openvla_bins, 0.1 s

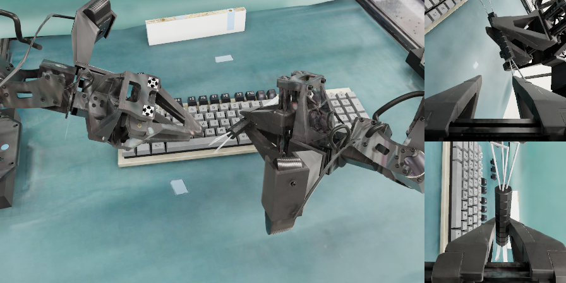R 43 -26 506, -76 -26 60, -4 -90 -44, 11. L -31 -14 469, 90 21 38, 42 -20 -89, 32. Camera 487, 1 -67 -74

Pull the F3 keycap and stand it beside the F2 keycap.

125 122 131 118 122 136 0 123 126 135 139 130 137 132
